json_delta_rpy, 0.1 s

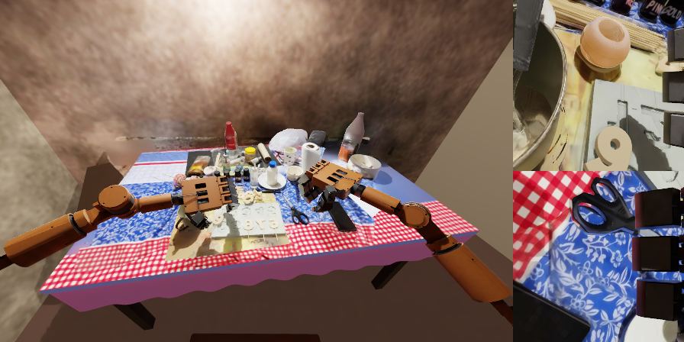R 581 -233 126, -15 -2 -99, -97 21 14, 42, tips -133 -54 130, -143 -102 130, -120 -130 128, -97 -155 115. L 572 175 75, 28 33 -90, 92 -38 14, 73, tips -132 54 133, -165 135 128, -142 164 127, -116 189 115. Base. Camera 82 -1 637, 82 0 -57, 0 -100 1

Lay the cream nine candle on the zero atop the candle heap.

{"right": {"grip": 0.36}, "left": {"position": {"x": 2.2, "y": 1.0, "z": -0.2}}}
